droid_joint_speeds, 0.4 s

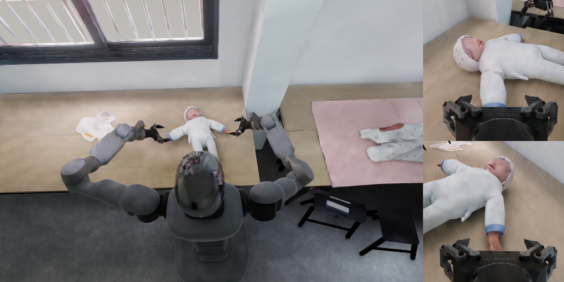R joints -28 49 -13 71 17 -18 -57, 590 -161 91, 30 68 -67, 92 -39 2, 102. L joints -4 -18 68 -84 -57 5 41, 531 254 134, 35 -67 -66, -89 -46 0, 101. Camera -182 -37 1406, 46 1 -89, -2 -100 -2

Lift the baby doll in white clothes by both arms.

[0.12, 0.09, -0.08, -0.19, -0.06, 0.13, -0.14, 0.00, 0.09, -0.01, 0.02, 0.13, 0.01, -0.16, 0.04, 0.00]
